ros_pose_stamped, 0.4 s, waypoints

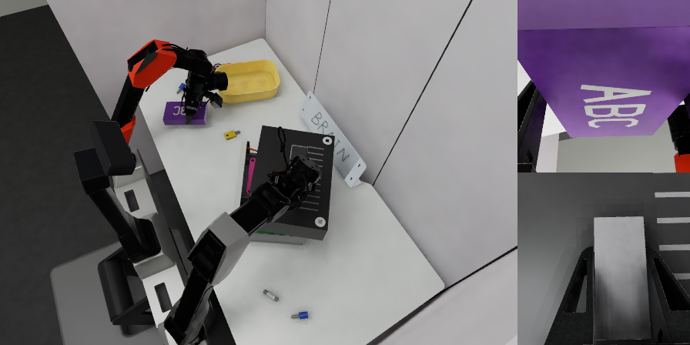R 441 -124 221, 45 67 -59, 81 -58 -3, 30. L 282 357 50, -25 13 -96, -48 -88 1, 86. Camera 107 -571 1157, 23 45 -86, 90 -45 0
right_pose: {position: {x: 0.4410, y: -0.1239, z: 0.2210}, orientation: {x: -0.797, y: -0.401, z: -0.395, w: 0.219}}
right_gripper: {position: 0.0301}
left_pose: {position: {x: 0.2819, y: 0.3574, z: 0.0499}, orientation: {x: -0.959, y: 0.248, z: 0.137, w: 0.032}}
left_gripper: {position: 0.0865}

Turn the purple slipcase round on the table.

right_pose: {position: {x: 0.4624, y: -0.1650, z: 0.2374}, orientation: {x: -0.806, y: -0.353, z: -0.430, w: 0.201}}
right_gripper: {position: 0.0000}
left_pose: {position: {x: 0.2824, y: 0.3603, z: 0.0510}, orientation: {x: -0.978, y: 0.156, z: 0.140, w: 0.015}}
left_gripper: {position: 0.0454}
